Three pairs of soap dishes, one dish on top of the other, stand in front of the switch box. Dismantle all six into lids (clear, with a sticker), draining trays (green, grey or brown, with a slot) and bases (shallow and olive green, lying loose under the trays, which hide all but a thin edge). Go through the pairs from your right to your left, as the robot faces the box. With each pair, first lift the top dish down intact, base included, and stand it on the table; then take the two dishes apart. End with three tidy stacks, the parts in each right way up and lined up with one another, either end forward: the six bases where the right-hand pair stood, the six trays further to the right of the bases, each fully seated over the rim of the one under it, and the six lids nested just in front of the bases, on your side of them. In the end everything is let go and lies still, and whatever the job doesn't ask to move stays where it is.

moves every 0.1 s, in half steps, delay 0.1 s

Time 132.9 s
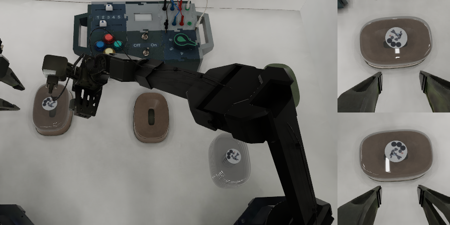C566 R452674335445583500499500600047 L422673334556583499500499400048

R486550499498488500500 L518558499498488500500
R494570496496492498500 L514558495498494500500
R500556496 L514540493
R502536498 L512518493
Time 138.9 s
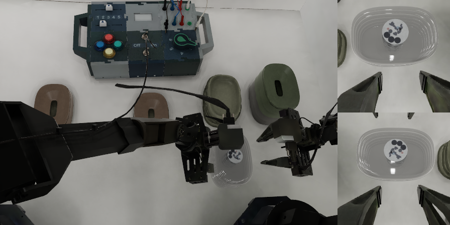C566 R570669302445583498494499600047 L540673299553585499502498400048

R497502490 L503480514502496496500
R495502490 L505478516504496496500
R497502490 L503482514
R496502492 L503488512
R496502494 L504492508
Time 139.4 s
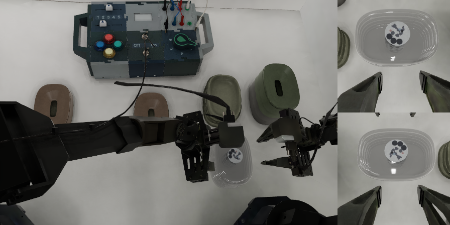C566 R570669302445583497495499600047 L540671300554584501503499400048

R496502494 L504496504
R498502494 L504496502
R498502494 L504496502
R498502496 L502496502
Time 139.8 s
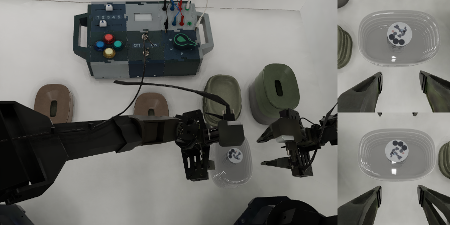C566 R570669301444583497495500600047 L540670301554584501504499400048

L502498500
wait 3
R496492504500504494500 L492484502500496504500
R492486506501510490500 L484470505497490510500
R481484517503520476500 L457468512499480522500
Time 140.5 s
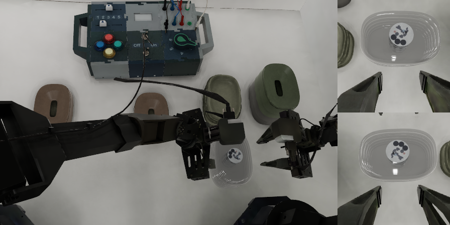C566 R569668302447585499502502600047 L538667302551586503511497401048

R469484524504528466500 L433476515498472532500
R460490530502532460500 L419484518496468538500
R456492534502534460500 L411490517494466542500
R458494536500534464500 L411494519492466538495
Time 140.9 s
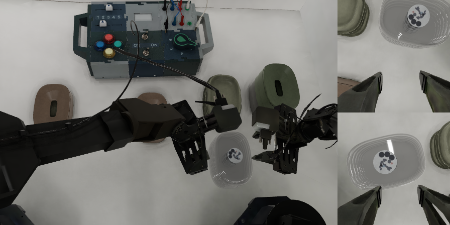C566 R564667305467594505524503597047 L527664304532594508531497405048

R458494538500530468500 L417492522490466534495
R456496542500530470500 L419496522489464527494
R451494548501530472500 L415500520489462525500
R437496553499536476500 L405500519487456523495
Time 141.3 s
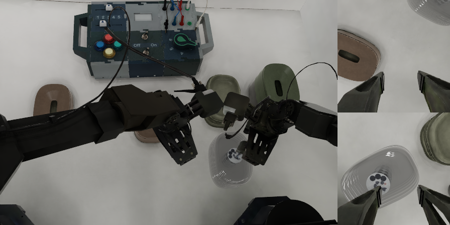C566 R557668309487599505548501587047 L513661308514599508553499415042

R427496556497542478500 L393502518485450521500
R411496561501548484500 L385506518487442515494
R401498565505554490500 L383508520491438512500
R389498564512556499500 L389508520500436504494
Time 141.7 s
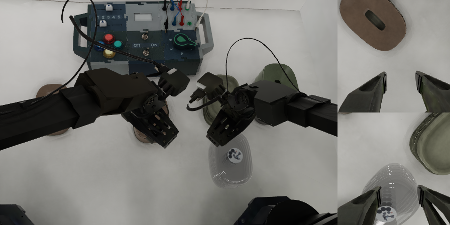C566 R544669317501600504576497565047 L496660312504600504580500440035

R383500562518556505500 L393510522506436498500
R377500560528554507500 L399512523516438495494
R375502560536552510500 L403516523524440495500
R379506554540544508500 L417520522528446497495
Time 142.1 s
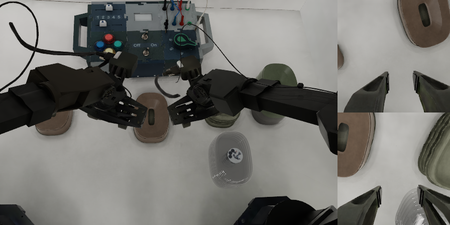C566 R527672325505599514596491527047 L479659318504599516598500478029

R385508550540536508500 L425526518528454501500
R412518535532524506500 L443534511522468503500
R439524523526514505500 L458540504514480505500
R461512514516502505500 L472534497506492506500
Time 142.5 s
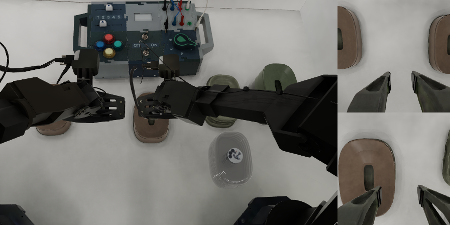C566 R515677330510595530599489503047 L470662322500594533600498504026

R469498512510496505500 L480526493500500508500
R473488511508494504500 L487524489496502508500
R474486509506496504500 L487524487494502508500
R474484509506494506500 L487524487494502506500
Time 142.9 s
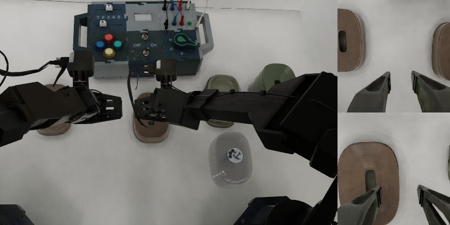C566 R514679331511594532599488502047 L469662323499593535600499505026

R474484507506494506500 L489524487494502506500
R480486505504496504500 L493518490496502506500
R486488505 L494510496
R492490506 L496506496
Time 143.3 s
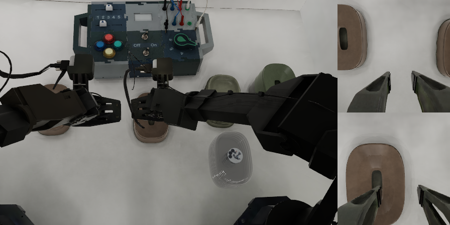C566 R511678331508594533599490504047 L468665321497594534600501504026

R496492504 L498504498
R498494502
R500496502
hold
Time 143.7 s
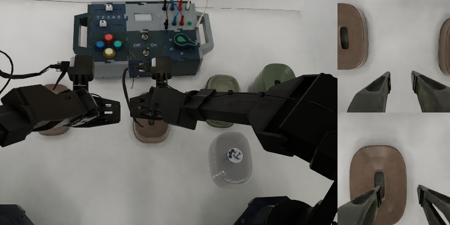C566 R511678331508594534599490504047 L467665321497594533600502504026

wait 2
R500518500
R500536500
R500550498
R502558496
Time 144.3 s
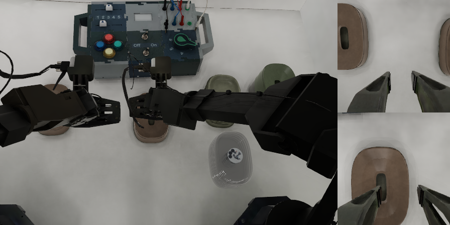C566 R510680332507594535600492504047 L467665321497594533600502504026

R504544496
R504528496
R504518496
R504514496
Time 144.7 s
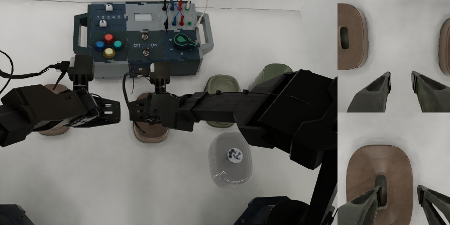C566 R510684332507594535600491504047 L467665321497594533600502504026

R506514494
R504512496
R504518498
R504526498
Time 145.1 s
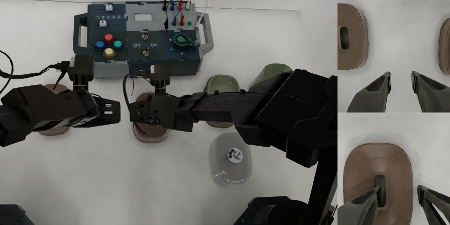C566 R511686332507594534599491504047 L467665321497594533600502504026

R502518500500500500481
R502508500500500500481
R502504500500500500489
R502502500500500500491
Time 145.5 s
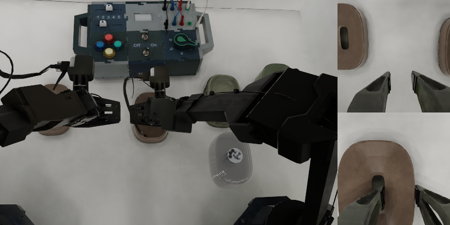C566 R510688332507594534599491504038 L467665321497594533600502504026

R500478500500500500491
R498454502500500500491
R506408506500520500490
R511372513502540502490
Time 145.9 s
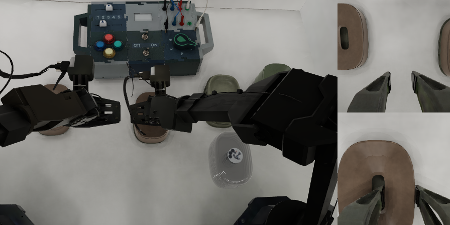C566 R511683331510594533599489501038 L467665321497594533600502504026

R533372516502566504490
R555386517502582504490
R573412520502592502490
R581430522502594500490
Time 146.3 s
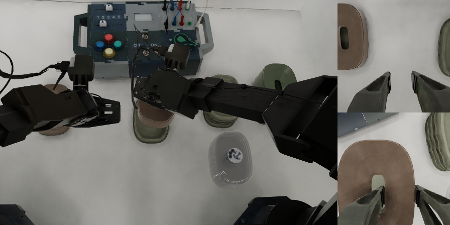C566 R519665333523594526590489457038 L467665321497594533600502504026

R581446522502594500490 L523486513
R579454520502594502490 L547476522
R581464518502594502490 L592486543
R581472516502592502490 L625502555
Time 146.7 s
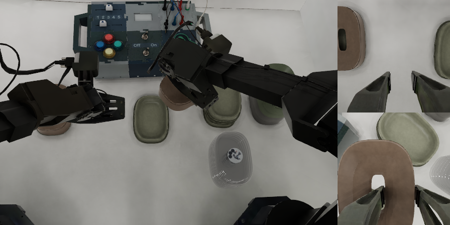C566 R533658336535593509550489414038 L474663325496594533600503505026

R581476516502592500490 L621540552
R581480514500592500490 L602572545
R581484514500592500490 L559582527
R581490514498592500490 L529576514
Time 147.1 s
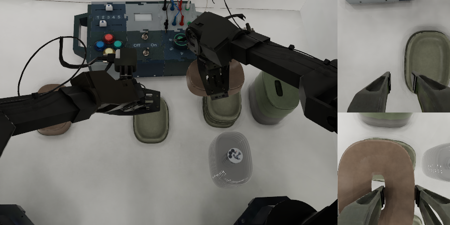C566 R546655338534593490495491400038 L490675331495595532600503505026

R581492516498594500490 L516542507
R579492516498594502490 L510514505
R579494516498592502490 L508498504
R577496514498592502490 L508494504
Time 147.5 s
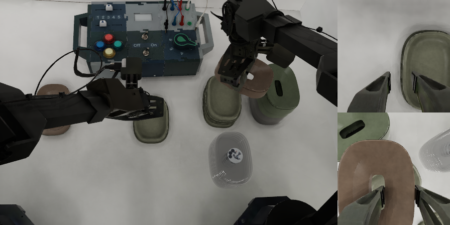C566 R560654341523594473441492420038 L491681332496594533600503505026

R577498514498592500490 L508496502
R575498516498594500490 L508494504
R573502516498590502490 L508494502
R571506514500586502490 L506496500
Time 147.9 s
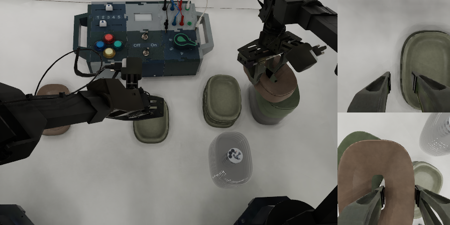C566 R573654344505593465406492466038 L491681332496594533600503505026

R552518509500562502490 L506496502
R532528504500540502490 L502496502
R512520503500518502490
R504510498498508502490
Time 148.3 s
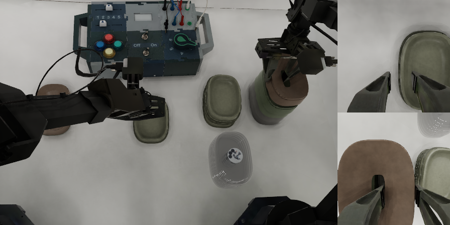C566 R580658346495594466400492494038 L491680332496594533600502504026

R502504496
R502500496
R504498496
R504498496
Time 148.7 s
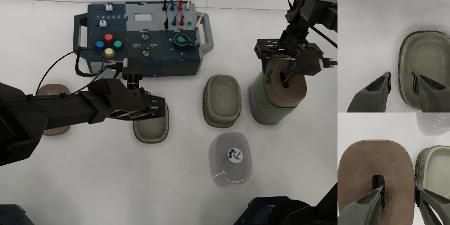C566 R580658346495593465400492495038 L491680332496594533600502504026

R502498496
R502500498
hold
hold
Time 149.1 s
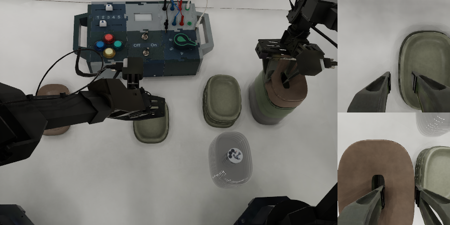C566 R580658345494593464400492496038 L492680332496594533600502504026

hold
R500506500 L506518500500502498500
R500514500 L512536501500506498500
R500512500 L508550498
R500510496 L502556496
R500506496 L500540498
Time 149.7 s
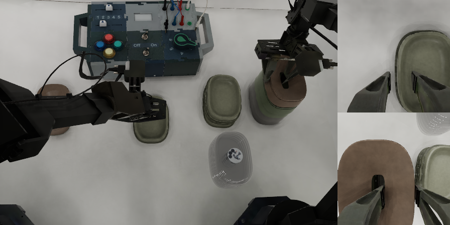C566 R580659346494594465400492496038 L493686332499594534600501502026

R500504496 L500524498
R500504496 L498514498
R500504496 L500514496
R500504496 L498514498
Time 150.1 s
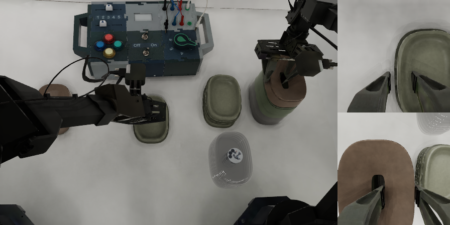C566 R580660346494593465400492496038 L493687332499594534600501502026

R500504496 L498512498
R500506498 L498510498498498502474
R500510498 L500506498498498502474
R500512500 L500504498500500500488
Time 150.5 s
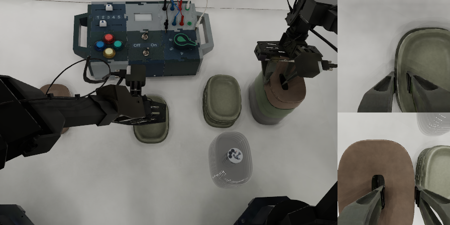C566 R580661345494593465400492496038 L493688332498594534600501502005

R500512500
R500506500500500500514 L500476500
R500504500500500500510 L502450502
R500504498500500502506 L531408514
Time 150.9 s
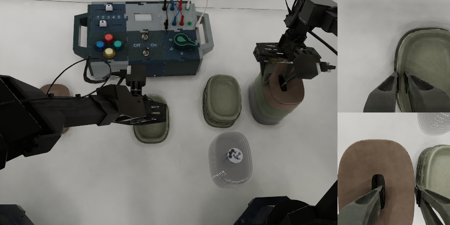C566 R580662345494593465400492496048 L493685332497595532600503502005

L561380525502502498496
L603394531
L626418535502506496496
L644448536500506496496
